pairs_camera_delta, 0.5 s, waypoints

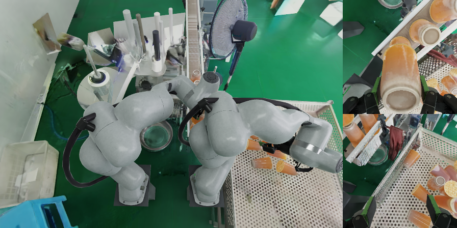R 511 134 988, -31 -15 94, 87 -44 21, 88. L 172 0 1069, 2 44 90, 69 -66 31, 66. Camera 1178, -1 -45 -89

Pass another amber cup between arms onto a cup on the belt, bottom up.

R: position x=+0 y=+0 z=+0 rotation rx=-0.2 ry=-0.1 rz=+0.3 | L: position x=+6 y=+8 z=+14 rotation rx=-1.5 ry=+0.4 rz=-0.7 grip=-23
